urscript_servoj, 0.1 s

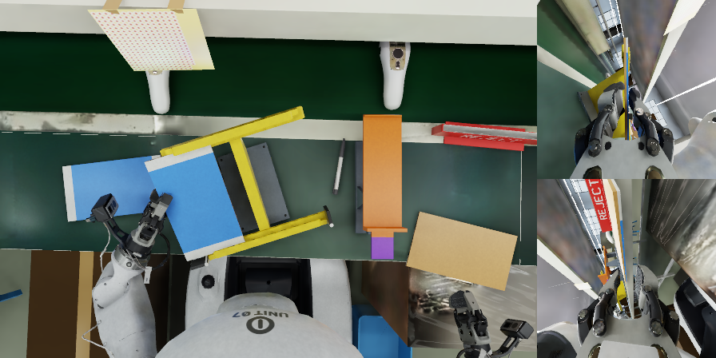R joints 43 69 -59 -57 61 -46 72, 38 -493 4, 96 11 -24, -25 6 -97, 26. L joints 114 -101 -115 -93 -16 -53 -67, 280 214 150, 81 -52 26, -37 -12 92, 6. Camera 298 -12 962, 3 1 -100, 0 -100 -1
servoj([0.7514, 1.2081, -1.0379, -0.9937, 1.0579, -0.8044, 1.2520]) # right
rq_move(199) # right
servoj([1.9922, -1.7562, -2.0040, -1.6288, -0.2823, -0.9288, -1.1674]) # left
rq_move(241) # left

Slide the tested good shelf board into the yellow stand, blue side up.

rq_move(198) # right
servoj([1.9886, -1.7739, -1.9984, -1.6350, -0.2615, -0.9296, -1.1631]) # left
rq_move(255) # left
